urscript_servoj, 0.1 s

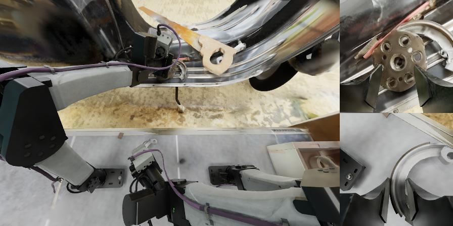R joints 96 96 43 4 43 48, 55 98 53, 62 55 -56, 58 -80 -15, 30. L joints -30 111 78 5 -2 4, 484 15 145, 78 -41 -47, -50 -86 -8, 58. Camera 53 -4 549, 41 -2 -91, -2 -100 2
servoj([1.6810, 1.6822, 0.7572, 0.0674, 0.7424, 0.8446]) # right
rq_move(168) # right
servoj([-0.5151, 1.9424, 1.3615, 0.0874, -0.0340, 0.0780]) # left
rq_move(84) # left

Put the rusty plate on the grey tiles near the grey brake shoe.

servoj([1.6914, 1.6470, 0.7169, 0.0672, 0.7973, 0.8774]) # right
rq_move(255) # right
servoj([-0.5223, 1.9580, 1.3853, 0.1332, -0.0498, 0.0790]) # left
rq_move(86) # left
